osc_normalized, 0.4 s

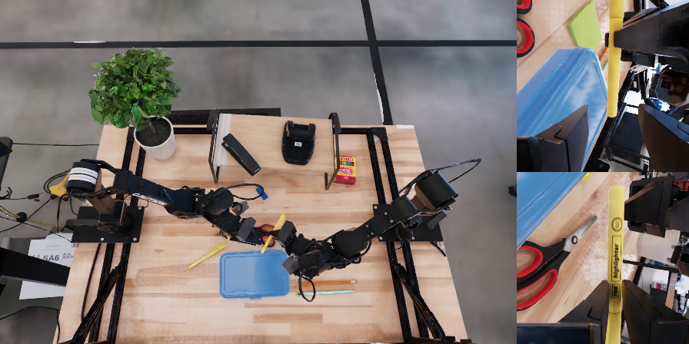R -63 -45 114, 45 77 -46, 23 39 89, 8. L -87 12 126, -44 -77 -46, -23 -40 89, 32. Camera -291 14 1051, 42 -1 -91, -1 -100 1

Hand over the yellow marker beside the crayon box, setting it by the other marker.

[0.000, 0.000, -0.002, -0.004, -0.004, 0.004, 1.00, -0.012, -0.026, -0.017, -0.009, -0.001, -0.027, 0.19]
